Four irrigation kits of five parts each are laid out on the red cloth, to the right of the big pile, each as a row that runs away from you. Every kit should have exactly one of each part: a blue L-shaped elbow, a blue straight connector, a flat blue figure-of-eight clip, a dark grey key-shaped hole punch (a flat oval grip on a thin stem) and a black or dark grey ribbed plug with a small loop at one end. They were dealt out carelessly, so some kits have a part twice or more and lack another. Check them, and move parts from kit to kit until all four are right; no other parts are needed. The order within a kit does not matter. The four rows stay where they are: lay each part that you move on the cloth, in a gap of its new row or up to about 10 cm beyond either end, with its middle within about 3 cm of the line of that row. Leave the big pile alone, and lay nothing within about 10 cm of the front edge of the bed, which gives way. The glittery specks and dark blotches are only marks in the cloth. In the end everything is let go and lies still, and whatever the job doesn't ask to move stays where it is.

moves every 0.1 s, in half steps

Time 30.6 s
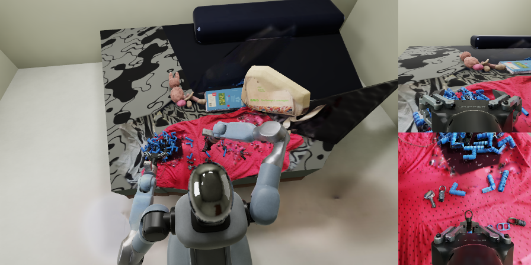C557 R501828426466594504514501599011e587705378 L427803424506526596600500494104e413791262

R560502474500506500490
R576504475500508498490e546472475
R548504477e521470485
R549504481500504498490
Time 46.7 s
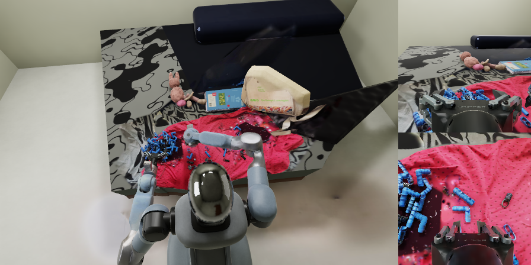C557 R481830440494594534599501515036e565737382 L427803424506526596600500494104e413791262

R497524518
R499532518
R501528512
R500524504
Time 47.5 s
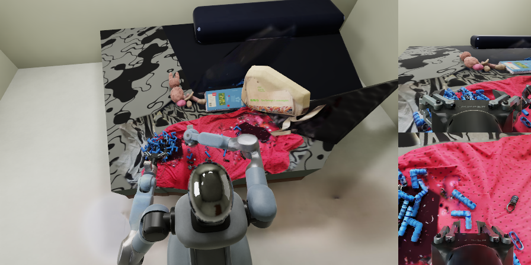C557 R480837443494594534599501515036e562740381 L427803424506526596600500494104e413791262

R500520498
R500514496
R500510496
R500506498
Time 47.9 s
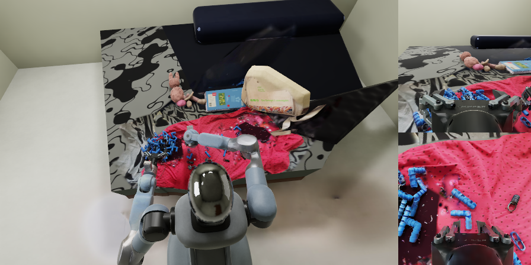C557 R480838443494594534599501515036e562741381 L427803424506526596600500494104e413791262

R500506498
R500506496
R500506496
R500504498
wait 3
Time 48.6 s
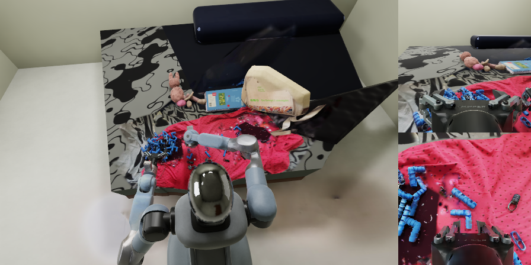C557 R480839443494594534599501515036e562741381 L427803424506526596600500494104e413791262

R500502500500500500464
R500502500500500500464
R500500500500500500476
R500500500500500500492
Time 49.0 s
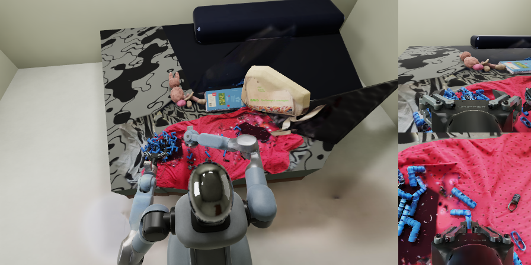C557 R480839443494594534599501515010e562741381 L427803424506526596600500494104e413791262

R500500500500500500492
R500500500500500500492
R500478500
R500456500
R512438505
R528436508
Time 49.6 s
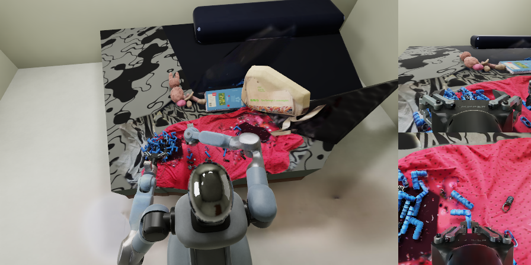C557 R482831443495594534599500515010e564737382 L427803424506526596600500494104e413791262

R522460505
R502482502
R496496496
hold
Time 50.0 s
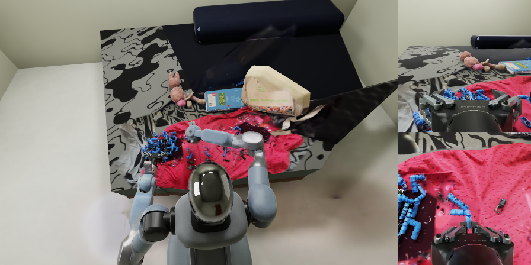C557 R484828444494594534599500515010e568735382 L427803424506526596600500494104e413791262

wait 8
R530500506500488500492
R558502510500474500492
R554502509500482500492
R546502501498478500492
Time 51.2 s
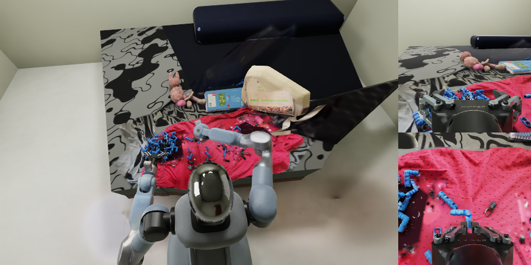C557 R493828445489594532596501529010e578732381 L427803424506526596600500494104e413791262

R554502503500468500492
R558504510500480498492e542456495
R550506501500480498492e534450494
R556504505502472498492
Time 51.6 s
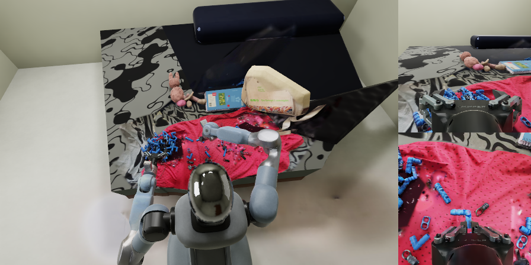C557 R503828447483594530588501547010e586725379 L427803424506526596600500494104e413791262

R560510508500480498492
R536524502498482500492
R520532501500480500492e496472504
R528534506500486496492e492474505
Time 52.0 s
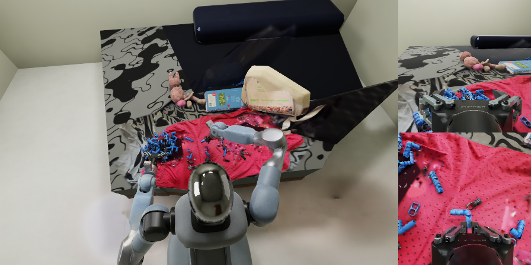C557 R509832447478594527582502558010e591722378 L427803424506526596600500494104e413791262

R520526505500488498492
R510514505500492500492
R508516502e482478507
R504520500e473472510
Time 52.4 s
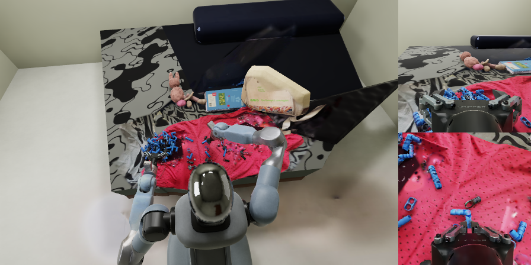C557 R511836447477594526578502562010e588718379 L427803424506526596600500494104e413791262

R506518502
R506516502
R504516500e478484507
R502522498e471480508
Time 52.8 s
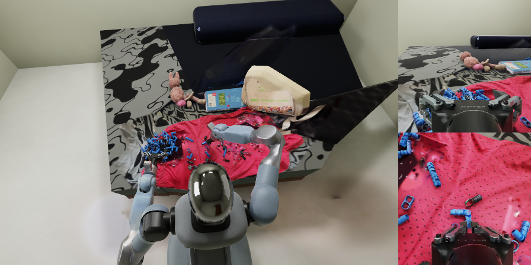C557 R511839447477594526578502562010e585716380 L427803424506526596600500494104e413791262

R506512502
R506504504
Re492492502
hold
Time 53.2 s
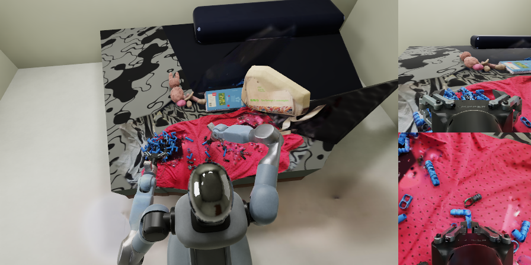C557 R511840447477594526578502562010e583714380 L427803424506526596600500494104e413791262

hold
hold
hold
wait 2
R500502498500500498522
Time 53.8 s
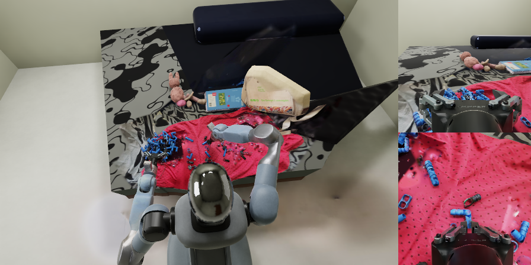C557 R512840448478594526578501563011e583714380 L427803424506526596600500494104e413791262

R500502500500500500522
R500500500500500500518
R502500500500502500505
hold
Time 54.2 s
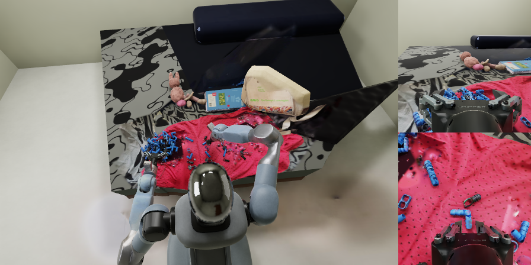C557 R512840448478594526578501562030e582713380 L427803424506526596600500494104e413791262

hold
hold
R498476500
R500450500
R498416496
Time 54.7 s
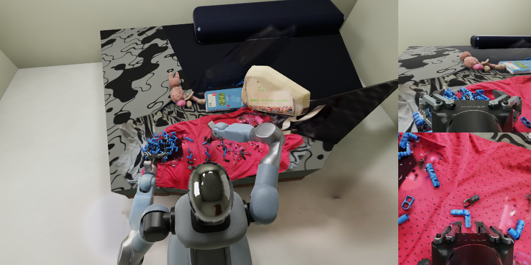C557 R512834447478594526579501562030e584709379 L427803424506526596600500494104e413791262

R497400486e513416483
R495400458e518406475
R502410436
R505424418
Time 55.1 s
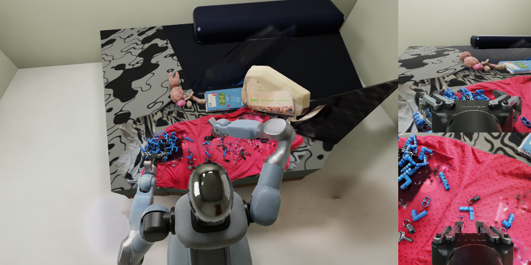C557 R513814439478594527579501561030e589694374 L427803424506526596600500494104e413791262

R503430418
R497458450e507450476
R495486482e490470493
R502500496
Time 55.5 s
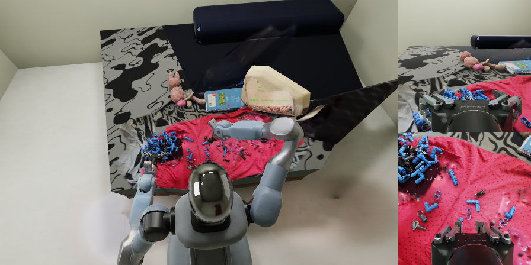C557 R513807430478594526579501562030e593686370 L427803424506526596600500494104e413791262

hold
hold
hold
hold
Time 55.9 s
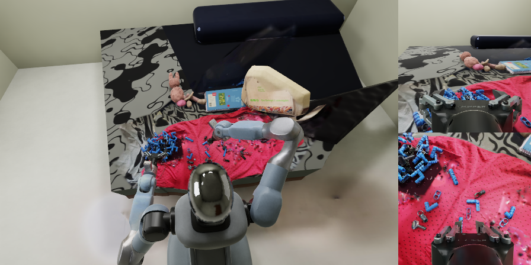C557 R513807430478594526579501562030e593686370 L427803424506526596600500494104e413791262

hold
hold
hold
hold
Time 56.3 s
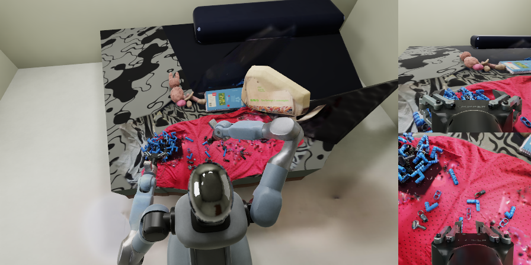C557 R513807430478594526578501562030e593685370 L427803424506526596600500494104e413791262

hold
hold
hold
hold
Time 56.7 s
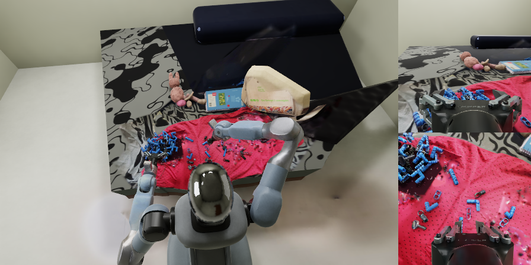C557 R513807430478594526578501562030e592685370 L427803424506526596600500494104e413791262

done
